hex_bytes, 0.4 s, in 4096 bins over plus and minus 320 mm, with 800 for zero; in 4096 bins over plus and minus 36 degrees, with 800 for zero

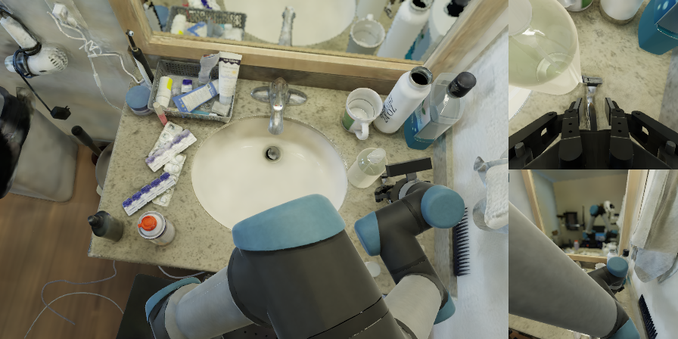R 354 967 259, 3 92 38, 98 -10 18, 32. Camera 1014, 0 95 30, 100 0 0

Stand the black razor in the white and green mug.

7F37F78617F97F9816A21
